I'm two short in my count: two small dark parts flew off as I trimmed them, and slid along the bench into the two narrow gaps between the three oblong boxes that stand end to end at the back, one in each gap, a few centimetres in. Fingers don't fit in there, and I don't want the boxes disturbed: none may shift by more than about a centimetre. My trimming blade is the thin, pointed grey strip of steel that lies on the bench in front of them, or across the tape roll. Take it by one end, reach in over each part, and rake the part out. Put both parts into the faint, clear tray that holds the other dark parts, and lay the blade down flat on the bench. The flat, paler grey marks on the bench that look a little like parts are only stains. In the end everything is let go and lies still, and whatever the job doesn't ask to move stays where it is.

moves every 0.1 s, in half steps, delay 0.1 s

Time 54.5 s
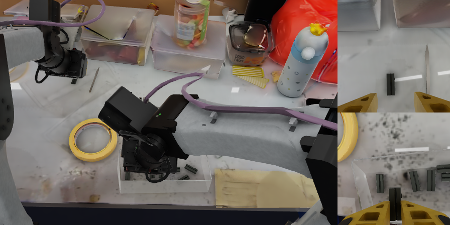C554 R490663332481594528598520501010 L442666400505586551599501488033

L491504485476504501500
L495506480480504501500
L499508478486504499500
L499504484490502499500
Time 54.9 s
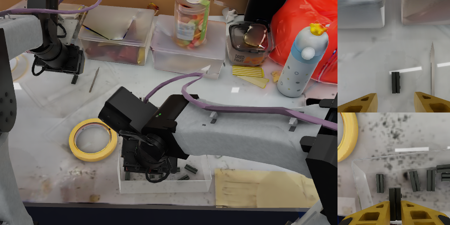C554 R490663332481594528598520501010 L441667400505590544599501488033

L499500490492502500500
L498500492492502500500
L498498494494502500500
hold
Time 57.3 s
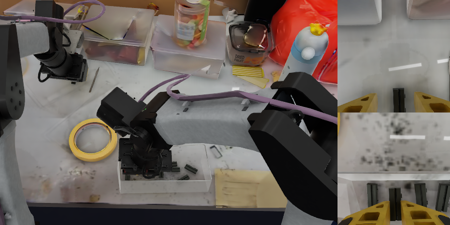C554 R488673334484597516599516507010 L441677403505591541599500487033

R490522505 L505522488498498500488
R494520502 L505520488498498500493
R496518500 L505516488
R496518500 L505516488
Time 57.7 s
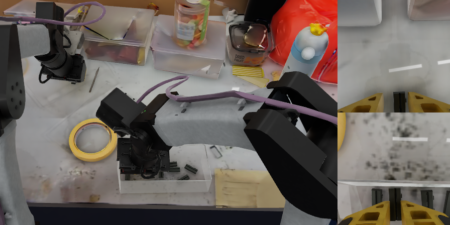C554 R487674335482597517598517508010 L441678404505591542599500487022

R496518498 L505518486
R498516498496498498514 L503514488496498500479
R498508500498498500507 L501514486494498502479
R498502502498500500505 L501514482492498500492
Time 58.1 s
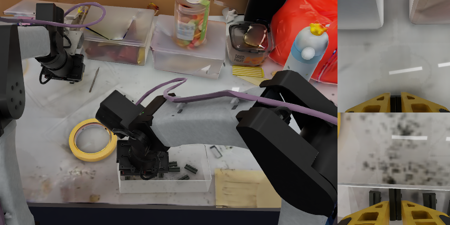C554 R486676334483597515598516508015 L441679404505590543599500488009

L501514482492498502492
L501514484492500502492
L499514484492500502492
R498496502 L501514484492500502492
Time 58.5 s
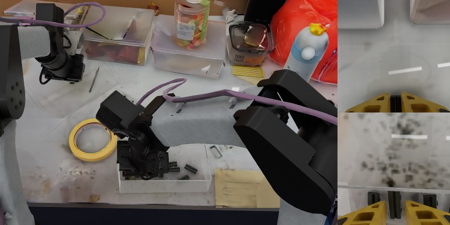C554 R487677334483597514598516509016 L441679404505590543599500489009

R504466496 L501514484492500502492
R508438492 L501514484492500502492
R508434492 L501514484492500500492
R513410491 L499486476492500500492
R519402485 L500458468492500502492
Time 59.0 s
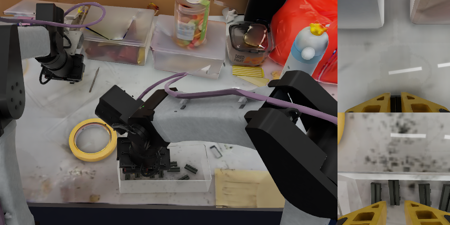C554 R487672334483598514598516508016 L441679404505590543599500489009

R545394482 L498430462492500502492
R569390484 L496404462
R589412491504502496540 L495406482
R594432497508502492540 L496420498508500502492
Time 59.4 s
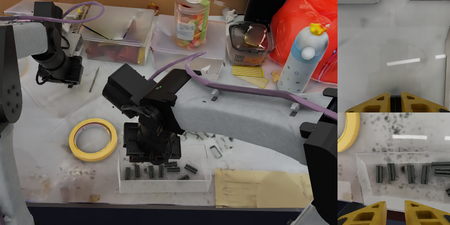C554 R493657333481597516598518507026 L441675398505593536599499489009

R586454499509500490540 L497442510510500503492
R590468503511500487539 L497452514510502503492
R598474505513500485529 L497452518512500503492
R600474507515500483511 L497450520514500503492
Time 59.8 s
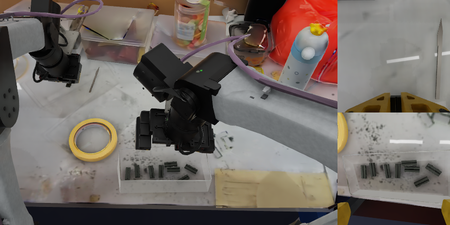C554 R505648335483596520598516506089 L441673396505594535599499489009

R600470509515500485500 L499452520514500503492
R598470511515500485500 L499458520512502501492
R598474511515500485500 L499474514508502500492
R598474509515500483500 L498494504
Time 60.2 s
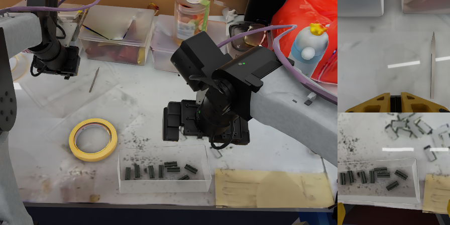C554 R519643338488595527599512503094 L441666398505591540599500489009

R596474509515498483500 L500508496
R588476507515498485500 L500510496
R566484501511496487500 L502510496
R554488499509496488500 L500510496
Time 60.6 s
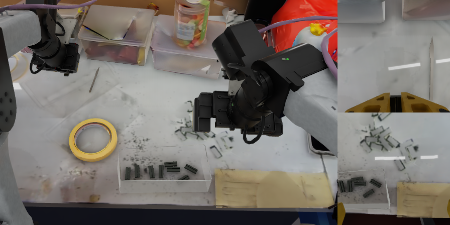C554 R533639341493594534600507501094 L441665399505591541599500488009

R546488500507496490500 L500510496
R546488502507498490500 L500510496
R540488500508498492500 L500508496
R532488500508498494500 L500508496
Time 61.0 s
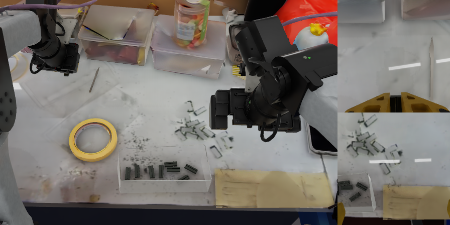C554 R540637342496593537600503501094 L441665399505591541599500488009

R526488499508498494500 L500508496
R522490497506498494500 L500508496
R520492497504498496500 L500508496
R522490499506500496500 L500506498
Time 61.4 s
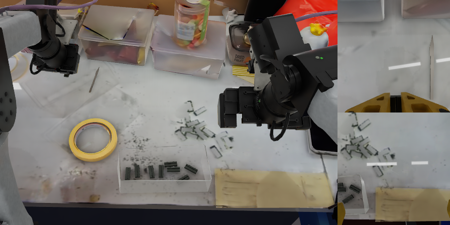C554 R544636342498592539600501502094 L441666399505591541599500488009

R520490499506500496500 L500504500
R512490497506498498500
R506492496
R502492496
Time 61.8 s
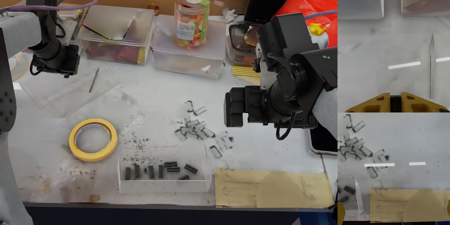C554 R546636343499592539600500501094 L441666398505591540599500488009

R502494496
R502494496
R502494496
R500496496
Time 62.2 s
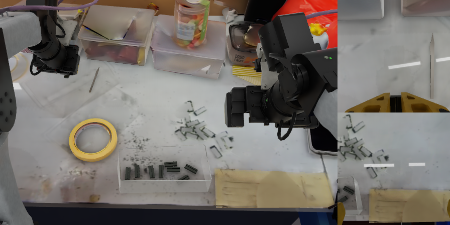C554 R546635343499592540600500502094 L441666398505591540599500488009

hold
hold
hold
hold
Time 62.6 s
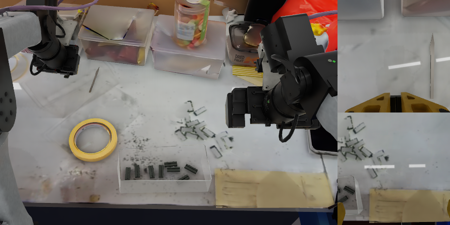C554 R547635342499591541600500502094 L441666398505591540599500488009

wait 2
L515494477498498500492
L529488451496496500492
L538480428494494500492
L548462418496494500492
L550448421500492500492
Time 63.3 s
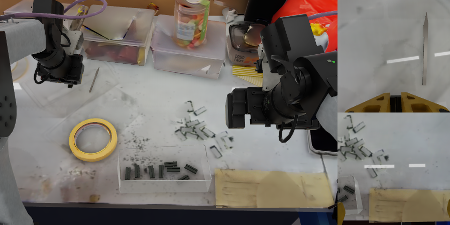C554 R547635342499591541600500502094 L444668391505593536599499488009

L546452418498490500492
L545466414494488500492
L545478412492488502492
L547482408490488501492
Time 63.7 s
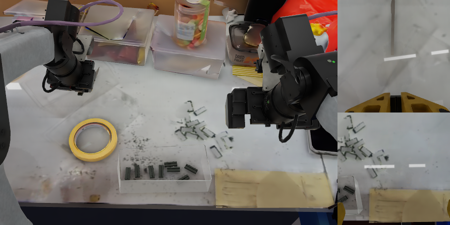C554 R547635342499591541600500502094 L453663381504593536599499490009

L530486431492490502492
L530486433492488502492
L532488430492486502492
L534490422490486501492
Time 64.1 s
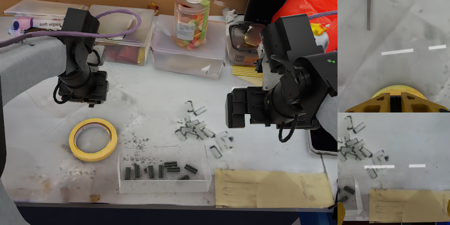C554 R547635342499591541600500502094 L461662371503595532600499492009

L546490416490488501492
L544492418490484501492
L542496416488484503492
L541498414488482503492
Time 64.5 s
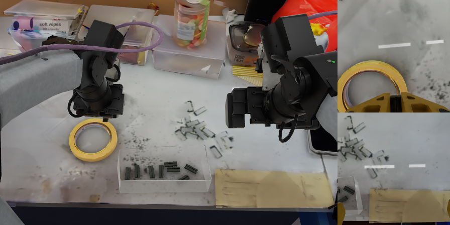C554 R547635342499591541600500502094 L470661361502596528600499495009

L541498414488482503492
L539498414488482503492
L539496414488482503492
L537498414488482503492
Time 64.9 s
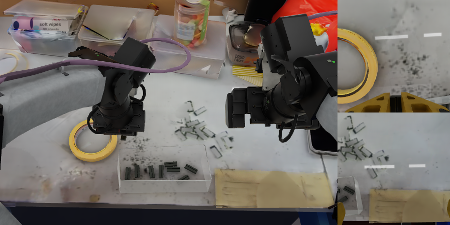C554 R547635342499591541600500502094 L481662350501597523600499498009

L534498416490482503492
L526500423492482506492
L520502431496484506492
L500518456498486506492
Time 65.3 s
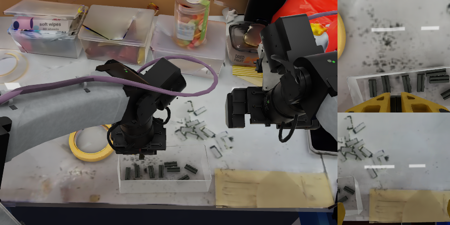C554 R547635342499591541600500502094 L490663339501598518600499501009

L485536477498488506492
L478556497500490506492
L482572509502494504492
L483564511502494504492
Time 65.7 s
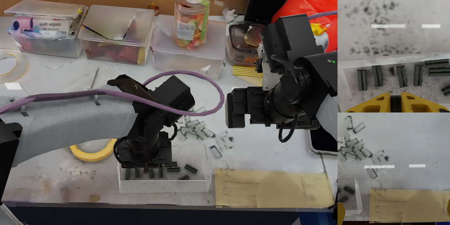C554 R547635342499591541600500502094 L491669335500599517600500504009

L485546511502496502492
L491518512
L492506508
L486504499502498504514
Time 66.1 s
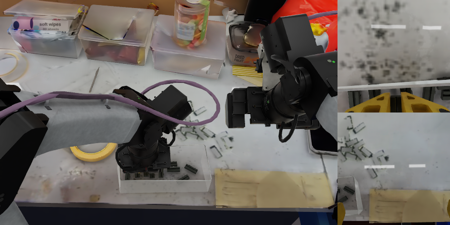C554 R547635342499591541600500502094 L491676337500598517600499506009

L482506495500498506508
L480506493498498508506
L480506491498498508500
L482506491498500508500
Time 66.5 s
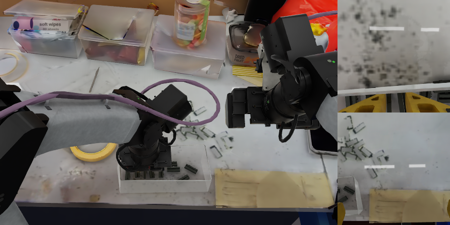C554 R547635342499591541600500502094 L492676337501598519600498506017

L484504491498500506500
L488502493
L494468492
L499436488
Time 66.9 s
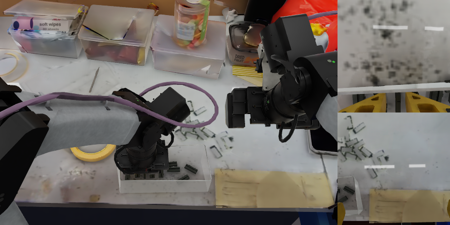C554 R547635342499591541600500502094 L489677336498598517600501506017

L503406486
L513382491504500494500
L492380494508500494540
L468388490506502498540
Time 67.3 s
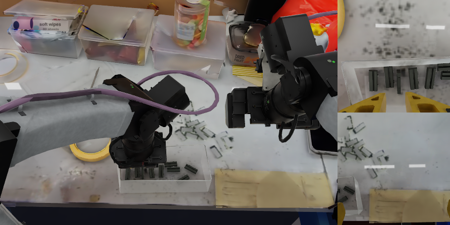C554 R547635342499591541600500502094 L488665335497598517600502506026

L436402503512504501540
L417410522518508501539
L408414539524510501529
L410416543526514501511
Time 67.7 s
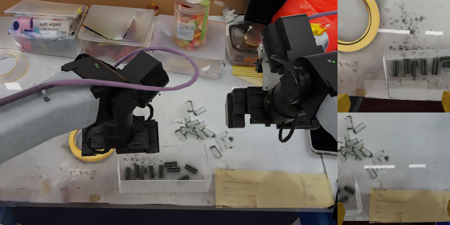C554 R547635342499591541600500502094 L478652336497597523600501508089

L444440531520516503500
L479460519514516501500
L505474510508514498500
L514478509508510496500
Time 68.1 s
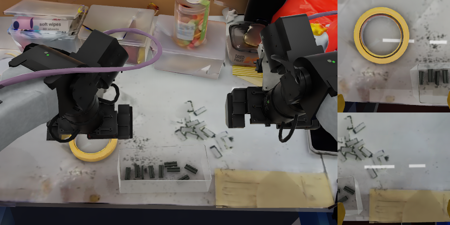C554 R547635342499591541600500502094 L467646340496596529600503505094

L516478509508508494500
L515478511508506494500
L513478511508504494500
L512480509506502494500
